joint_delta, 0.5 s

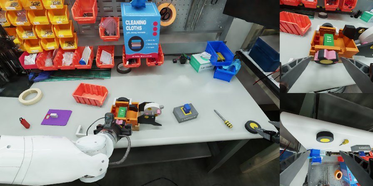R joints 113 -26 -158 -85 -82 13 -38, 394 -572 73, 81 18 -56, -22 98 0, 83. L joints 139 53 -127 -131 -142 -19 44, 470 70 58, 72 -20 -67, -18 -98 10, 79. Camera 96 17 658, 68 -8 -73, -12 -99 0

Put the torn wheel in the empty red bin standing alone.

R500500500500500500500501 L500499502502503503496444
